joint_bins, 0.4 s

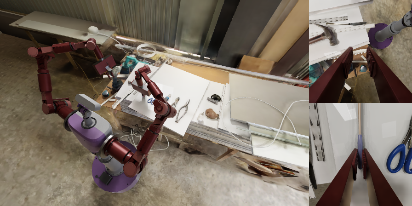R joints 45 87 -14 -69 116 87 61, 494 -70 262, 18 2 -98, 3 -100 -1, 7. L joints 121 -63 -148 -81 -147 80 56, 424 202 389, -4 -33 -94, -99 13 -1, 24. Camera -90 -563 1241, 47 31 -82, 55 -84 0

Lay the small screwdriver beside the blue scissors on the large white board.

127 128 128 127 128 127 129 0 128 128 128 128 128 128 128 67
